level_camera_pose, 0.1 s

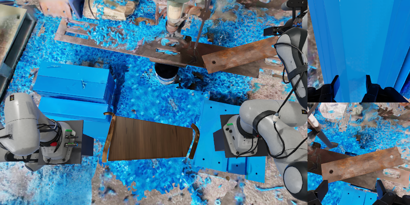R 521 787 539, -2 90 44, 100 0 4, 89. L -597 1531 212, 45 57 69, 1 -78 63, 52. Camera 1163, 0 96 28, 100 0 0
R630697385498590544600500504089 L351883303545557569501422563052

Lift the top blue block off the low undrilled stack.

L351881304544558569501423564052
